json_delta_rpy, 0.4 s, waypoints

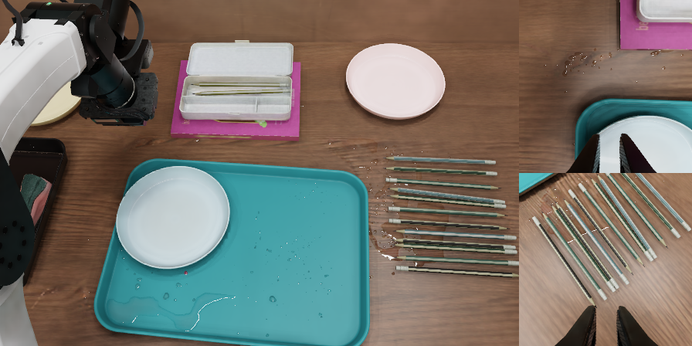R 279 -383 166, 35 45 -82, 78 -63 -1, 15. L 458 214 133, 25 -4 -97, -2 -100 3, 13. Camera 1 -14 729, 52 5 -85, 4 -100 -4

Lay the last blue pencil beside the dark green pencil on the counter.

{"right": {"position": {"x": 0.2, "y": -0.2, "z": 0.2}, "grip": 0.15}, "left": {"position": {"x": -0.2, "y": 1.5, "z": 15.4}, "rotation": {"roll": 0.0, "pitch": -1.5, "yaw": 0.0}}}
